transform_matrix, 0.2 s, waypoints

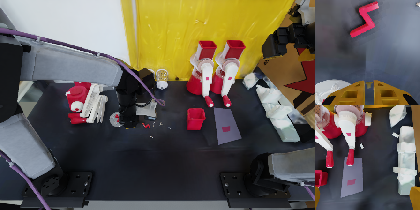R 276 -360 298, 43 -1 -90, -3 -100 0, 93. L 208 103 38, -4 4 -100, -99 -15 3, 5. Camera -88 1 526, 63 -1 -78, 0 -100 1
right matrix: 0.902 -0.034 0.430 0.276 -0.030 -0.999 -0.015 -0.360 0.431 0.000 -0.903 0.298; gripper: 0.093
left matrix: 0.153 -0.987 -0.040 0.208 -0.987 -0.154 0.041 0.103 -0.046 0.033 -0.998 0.038; gripper: 0.005

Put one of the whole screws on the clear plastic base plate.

right matrix: 0.902 -0.034 0.431 0.276 -0.030 -0.999 -0.014 -0.360 0.431 0.000 -0.902 0.299
left matrix: 0.144 -0.990 -0.004 0.228 -0.990 -0.144 0.006 0.136 -0.007 0.003 -1.000 0.059; gripper: 0.001
